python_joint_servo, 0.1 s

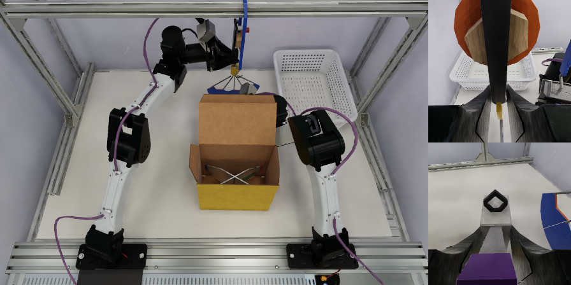R joints 17 133 68 75 -59 9, 451 -9 125, 22 97 9, 97 -22 -1, 34. L joints -21 144 133 25 65 -9, 543 -58 290, 8 -99 9, -99 -9 -6, 18. Camera -167 1 954, 51 1 -86, 0 -100 -1
right.servo_j([0.300, 2.329, 1.194, 1.305, -1.033, 0.152])
right.gripper.move(0.034)
left.servo_j([-0.358, 2.514, 2.315, 0.437, 1.128, -0.149])
left.gripper.move(0.018)

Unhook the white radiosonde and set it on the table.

right.servo_j([0.299, 2.353, 1.193, 1.330, -1.038, 0.154])
right.gripper.move(0.000)
left.gripper.move(0.000)
